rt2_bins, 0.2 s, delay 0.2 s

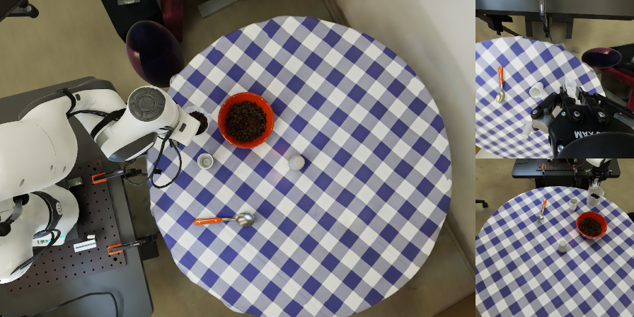R 385 144 138, 0 -1 -100, -3 100 -1, 25. Camera 512 -52 1332, 1 6 -100, 97 -25 0

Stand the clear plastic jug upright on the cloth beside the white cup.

0 128 130 120 128 128 126 255
